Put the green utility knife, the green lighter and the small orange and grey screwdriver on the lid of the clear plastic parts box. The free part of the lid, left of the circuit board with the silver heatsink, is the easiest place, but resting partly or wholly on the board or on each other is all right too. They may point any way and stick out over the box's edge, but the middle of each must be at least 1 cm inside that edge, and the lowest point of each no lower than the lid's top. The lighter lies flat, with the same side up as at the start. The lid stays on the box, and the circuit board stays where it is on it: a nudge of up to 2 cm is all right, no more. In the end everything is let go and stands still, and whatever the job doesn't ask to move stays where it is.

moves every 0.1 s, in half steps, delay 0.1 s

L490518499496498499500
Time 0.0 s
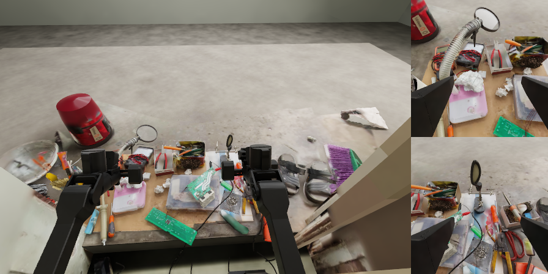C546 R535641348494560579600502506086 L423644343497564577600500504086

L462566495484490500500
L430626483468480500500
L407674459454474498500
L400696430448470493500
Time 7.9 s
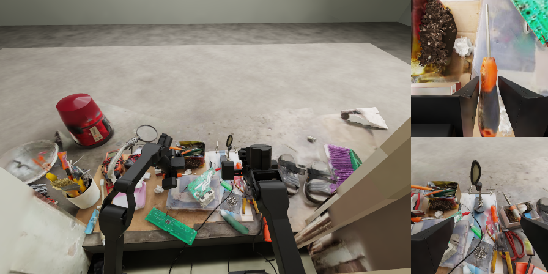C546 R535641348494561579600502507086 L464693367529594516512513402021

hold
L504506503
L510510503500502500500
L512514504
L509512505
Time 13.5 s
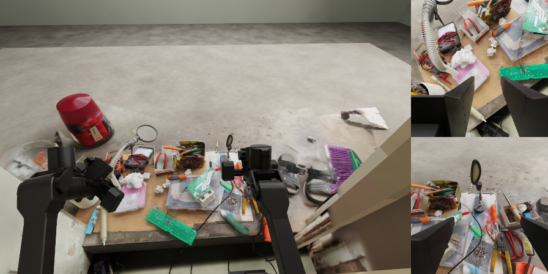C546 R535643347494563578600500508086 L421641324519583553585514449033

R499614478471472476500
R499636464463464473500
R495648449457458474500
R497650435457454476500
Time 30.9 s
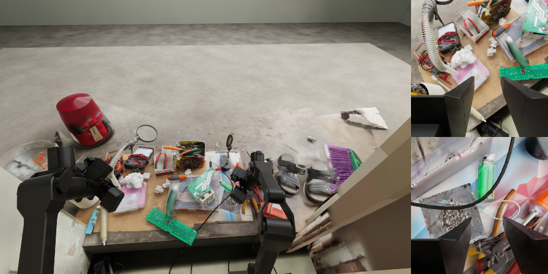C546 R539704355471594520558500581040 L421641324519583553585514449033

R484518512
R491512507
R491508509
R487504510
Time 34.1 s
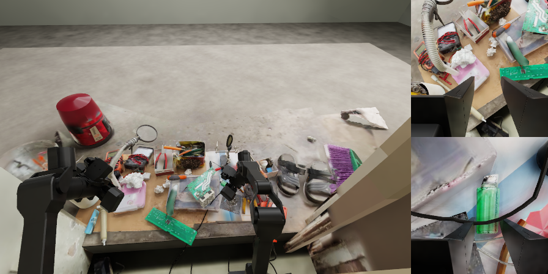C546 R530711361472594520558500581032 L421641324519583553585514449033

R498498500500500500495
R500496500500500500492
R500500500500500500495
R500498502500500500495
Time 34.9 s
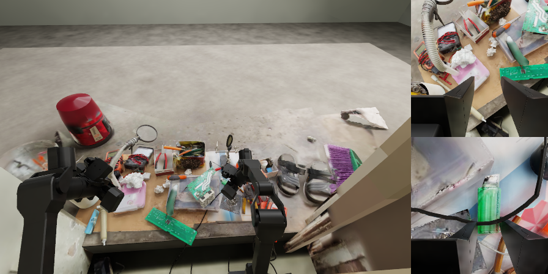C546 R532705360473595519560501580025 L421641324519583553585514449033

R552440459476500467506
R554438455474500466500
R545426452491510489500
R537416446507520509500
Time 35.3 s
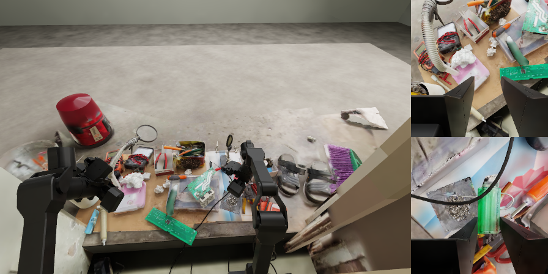C546 R542691351493600505560501580025 L421641324519583553585514449033

R502410442515528520500
R472406440515530520500
R458426454514522516500
R464446469511518512500
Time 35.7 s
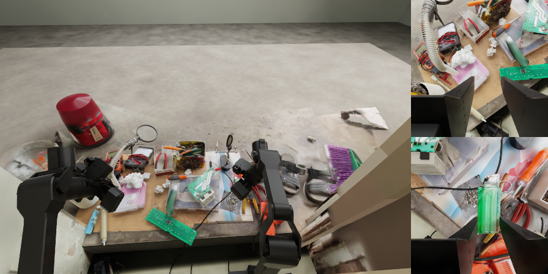C546 R540673341482597519575501566025 L421641324519583553585514449033

R465456475507514509500
R465454477509516509500
R480472485505510505500
R493492495
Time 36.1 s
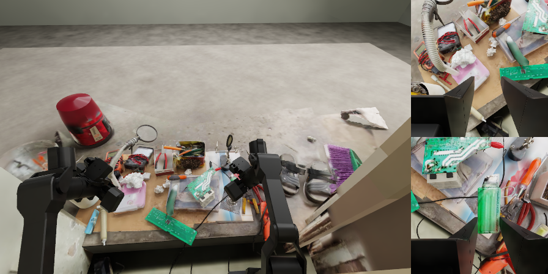C546 R533665337480594526581501559025 L421641324519583553585514449033

hold
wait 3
R498502500
R494504501498502500500
R484508502496506499500
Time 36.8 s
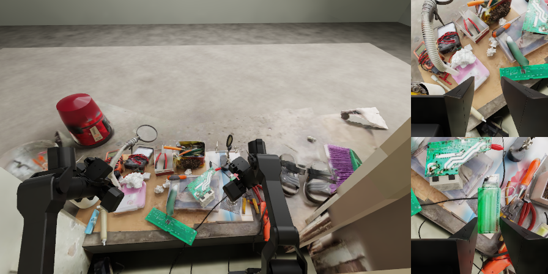C546 R533666337480595525580501559025 L421641324519583553585514449033

R475512505496510499500
R465516505496512497500
R459520505494514497500
R453524504494516497500
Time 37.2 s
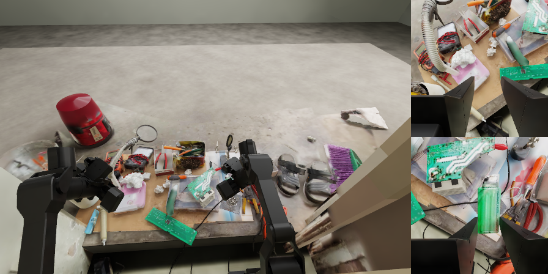C546 R527669338484596524585501553025 L421641324519583553585514449033

R445526501497518496500
R441528500497522496500
R436528497499522496500
R434528493501524496500
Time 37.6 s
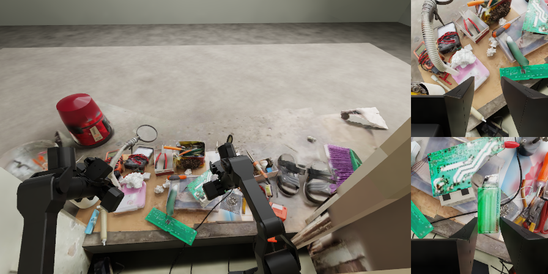C546 R515674338490597523591500540025 L421641324519583553585514449033

R429528488503524496500
R427528486504524497500
R426528482506524499500
R428526478508524501500
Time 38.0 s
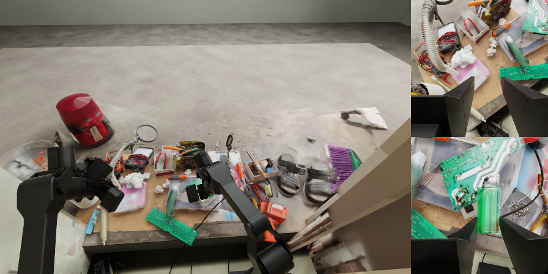C546 R500680335498596527597495525025 L421641324519583553585514449033

R431524475510524501500
R433522471510522501500
R435520471512520504500
R441520470511518506500
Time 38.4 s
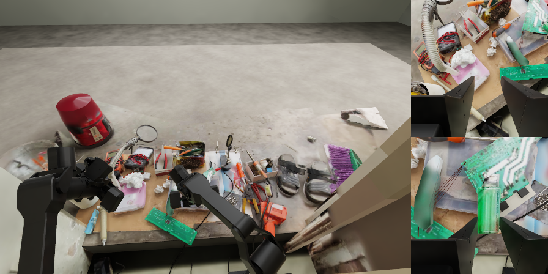C546 R487685329502594534599495510025 L421641324519583553585514449033

R448518469511516506500
R453514472509514505500
R461512475509512505500
R471508478507510507500
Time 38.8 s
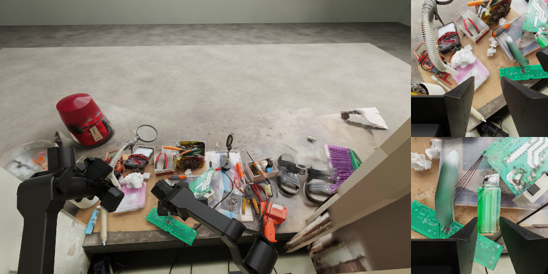C546 R478688324502591541600497500025 L421641324519583553585514449033

R478508483505508505500
R487504490504506503500
R494500497
hold
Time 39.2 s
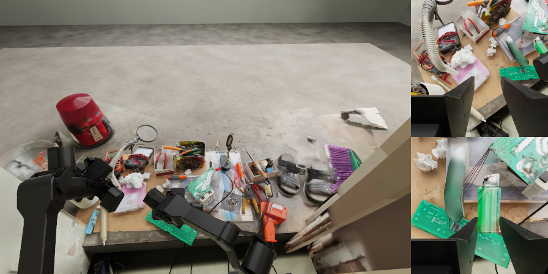C546 R475689321502590544600500496025 L421641324519583553585514449033

hold
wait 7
R501510506496500501500
R503520510492500501500
R504526515490500501500
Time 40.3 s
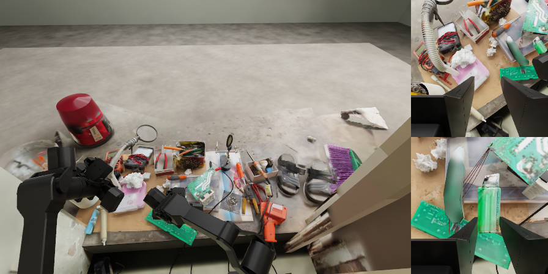C546 R475690323502591541600500495025 L421641324519583553585514449033

R504526515492500501500
R502522514492500501500
R500520512494500501500
R503518510494500501500
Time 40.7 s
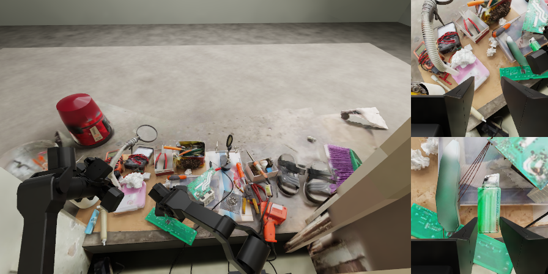C546 R476695326502593536600500495025 L421641324519583553585514449033

R503518508494500499500
R501516506
R501512510
R503508510
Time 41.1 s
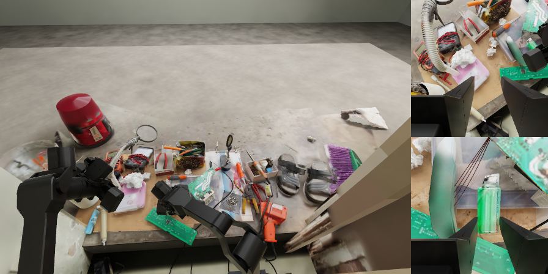C546 R476698327502594534600500495025 L421641324519583553585514449033

R503506510
R501506508
R501506508
R501506508
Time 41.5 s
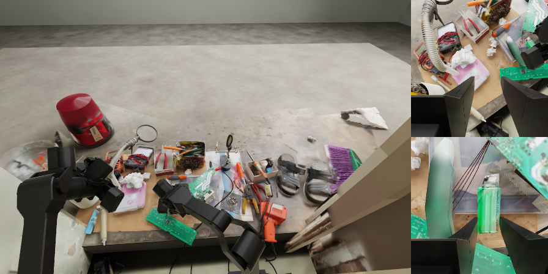C546 R476699329502594534600500495025 L421641324519583553585514449033

R501506508
R501506508
R499504508
R501506508
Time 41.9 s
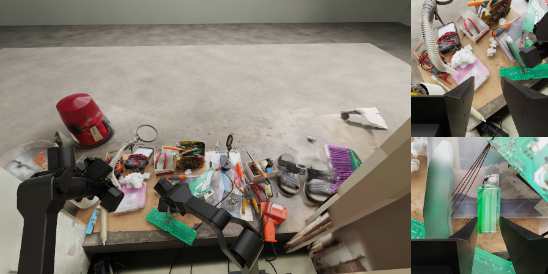C546 R477700331502594534600500495025 L421641324519583553585514449033

R503506508
R501506508
R501506508
R501506506
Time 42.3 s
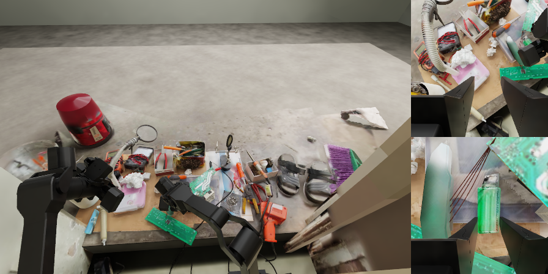C546 R477701332502594534600500495025 L421641324519583553585514449033

R501504504
hold
hold
hold
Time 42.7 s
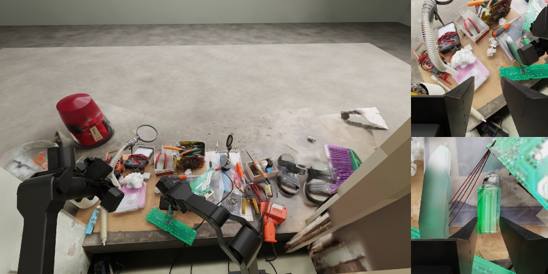C546 R477701333502594534600500495025 L421641324519583553585514449033

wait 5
R500500500498500500514
R500498500498500500512
R500496500500500502507
hold
R499478492
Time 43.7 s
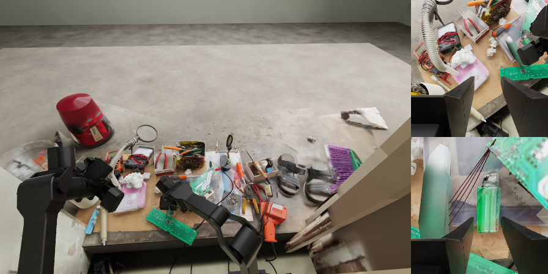C546 R477701333501594533600500495035 L421641324519583553585514449033

R498456486
R496426467508500499500
R498408455516500500500
R526406453516492500500
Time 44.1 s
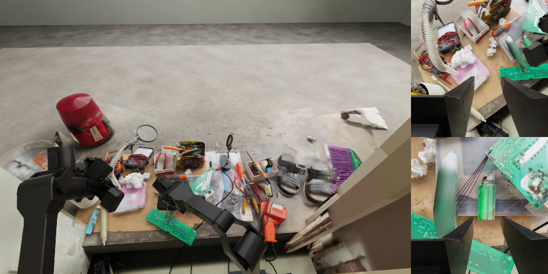C546 R476688327502592538600500496035 L421641324519583553585514449033

R558410461512486500500
R585422471510480499500
R594430476510476499500
R597432483510474499500
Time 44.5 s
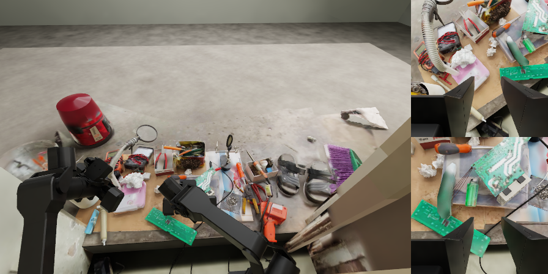C546 R491672321496589546600500508035 L421641324519583553585514449033

R597432487510474501500
R560460492506486501500
R519488496
hold
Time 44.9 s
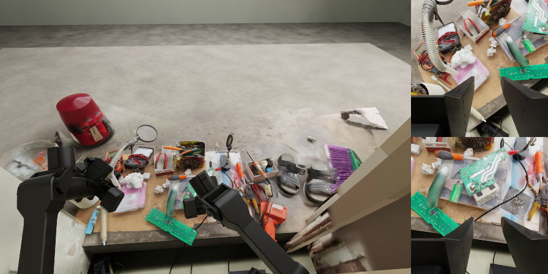C546 R503663319490587549598500520035 L421641324519583553585514449033

hold
hold
hold
hold
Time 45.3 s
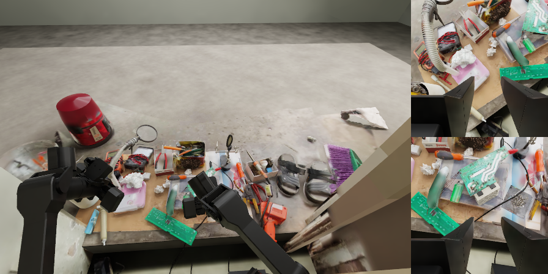C546 R503663319490587548598500519035 L421641324519583553585514449033

hold
hold
hold
hold
